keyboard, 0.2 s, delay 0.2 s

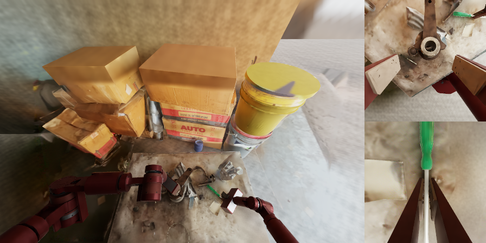R 279 996 165, -24 95 22, 68 0 73, 5. L -74 707 186, 9 99 10, 80 -1 -61, 74. Base. Camera 1014, 0 75 66, 100 0 0

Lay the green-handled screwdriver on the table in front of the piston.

R> d8 r4 s7 q1 x5
